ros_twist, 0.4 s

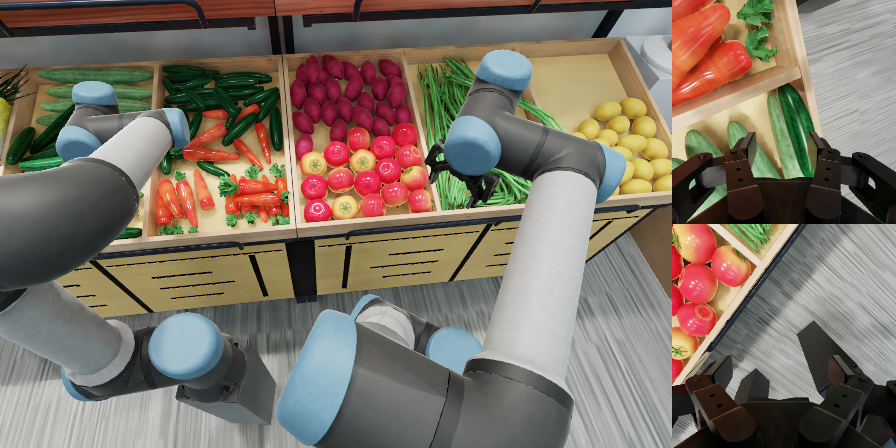R 323 -251 894, -4 0 -100, -66 -75 2, 85. L 346 528 737, -29 16 -94, -95 11 31, 47. Camera -171 -18 1539, 53 1 -85, 5 -100 2

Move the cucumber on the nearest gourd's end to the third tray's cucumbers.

right_twist: {linear: {x: 0.000, y: 0.000, z: 0.000}, angular: {x: 0.00, y: 0.00, z: 0.00}}
right_gripper: {position: 0.085}
left_twist: {linear: {x: -0.085, y: 0.065, z: 0.000}, angular: {x: -0.06, y: -0.10, z: 0.45}}
left_gripper: {position: 0.047}
